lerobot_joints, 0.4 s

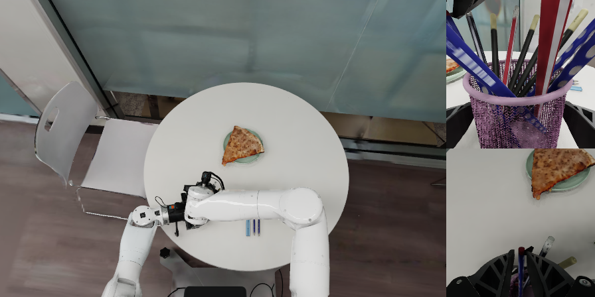R joints -1 -81 -19 -93 147 -17 -72, 473 63 150, 55 -2 -83, -20 -97 -11, 18. L joints 78 -68 -74 -62 -18 -17 -70, 417 64 52, 23 -96 -16, -97 -24 0, 86. Camera 43 -29 1296, 46 2 -89, 1 -100 -2
{"right_j1.pos": -1.2, "right_j2.pos": -81.3, "right_j3.pos": -18.8, "right_j4.pos": -92.7, "right_j5.pos": 147.5, "right_j6.pos": -17.2, "right_j7.pos": -72.4, "right_grip.pos": 17, "left_j1.pos": 78.5, "left_j2.pos": -67.8, "left_j3.pos": -74.4, "left_j4.pos": -62.4, "left_j5.pos": -17.5, "left_j6.pos": -17.3, "left_j7.pos": -70.4, "left_grip.pos": 80}

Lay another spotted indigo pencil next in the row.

{"right_j1.pos": -1.7, "right_j2.pos": -82.6, "right_j3.pos": -21.3, "right_j4.pos": -91.1, "right_j5.pos": 147.3, "right_j6.pos": -18.7, "right_j7.pos": -70.5, "right_grip.pos": 0, "left_j1.pos": 78.5, "left_j2.pos": -67.8, "left_j3.pos": -74.4, "left_j4.pos": -62.4, "left_j5.pos": -17.5, "left_j6.pos": -17.3, "left_j7.pos": -70.4, "left_grip.pos": 42}
